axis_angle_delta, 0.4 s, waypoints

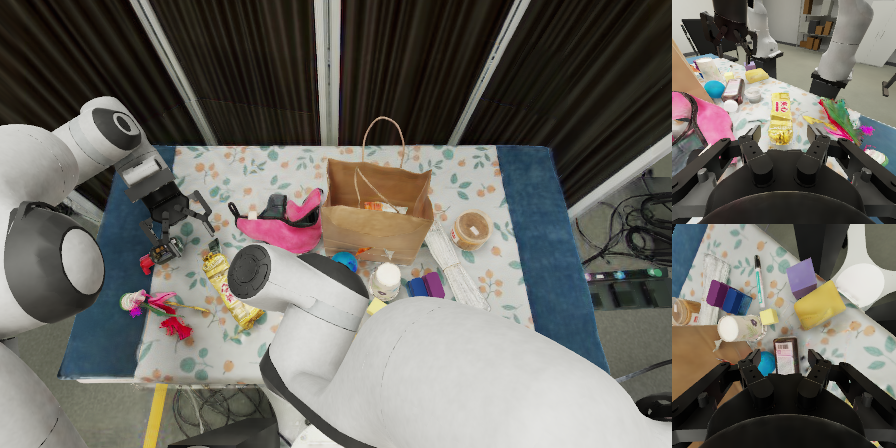R 344 -17 118, 10 -30 -95, -65 71 -29, 74. L 468 286 106, -69 -49 -54, -59 80 3, 72. Camera 181 -35 883, 39 1 -92, 0 -100 -1

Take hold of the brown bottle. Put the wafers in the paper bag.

right position: 0.1 0.1 0.0; rotation: 0.91 -0.33 0.27 0.3
left position: 0.6 -0.3 -0.7; rotation: -0.94 -0.16 0.30 1.9; gripper: 7.2
